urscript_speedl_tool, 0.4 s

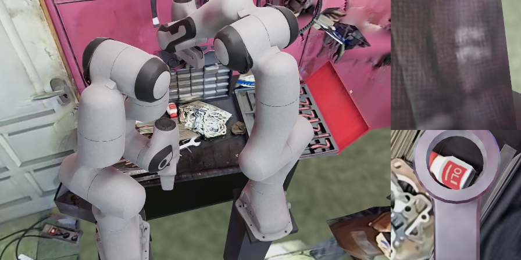R -46 977 1087, -1 100 -3, -68 2 73, 18. L -104 1180 699, -2 100 -6, 3 -6 -100, 51. Camera 1202, 0 79 61, 100 0 0

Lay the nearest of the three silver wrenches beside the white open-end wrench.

speedl(in_tool([0.000, 0.000, 0.000, 0.00, 0.00, 0.00]), a=5) # right
rq_move(142) # right
speedl(in_tool([0.001, -0.002, -0.004, -0.01, 0.00, 0.02]), a=5) # left
rq_move(226) # left
